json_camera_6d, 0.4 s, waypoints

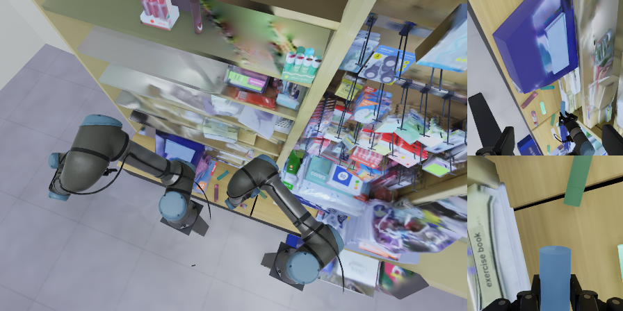R 99 167 1826, 20 17 97, -51 86 -4, 31. L -628 42 1371, 58 4 81, 45 -85 -27, 88. Camera 1875, 0 -37 -93
{"right": {"position": [0.099, 0.167, 1.826], "rotation": [0.834, 0.489, -0.257, -0.515, 0.856, -0.041], "gripper": 0.031}, "left": {"position": [-0.628, 0.042, 1.371], "rotation": [-0.682, -0.523, 0.512, 0.446, -0.852, -0.275], "gripper": 0.088}}

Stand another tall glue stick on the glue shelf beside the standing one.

{"right": {"position": [0.067, 0.124, 1.679], "rotation": [0.935, 0.202, -0.290, -0.198, 0.979, 0.044], "gripper": 0.000}, "left": {"position": [-0.628, 0.042, 1.371], "rotation": [-0.682, -0.523, 0.511, 0.447, -0.851, -0.275], "gripper": 0.088}}
